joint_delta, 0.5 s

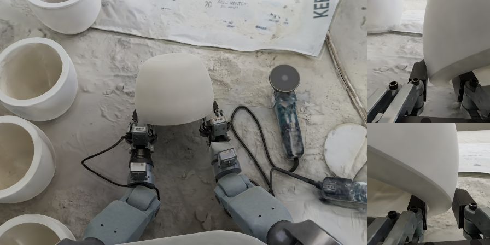R joints -51 82 -11 32 24 47 15, 553 -154 77, 99 9 -12, 9 -100 1, 26. L joints 47 -92 23 -24 -24 -47 -28, 552 38 79, 99 -10 -12, -10 -99 -1, 24. Camera 94 -23 1201, 33 -5 -94, -14 -99 0

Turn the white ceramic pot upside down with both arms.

R495500497501502495499498 L505502498497498510497498
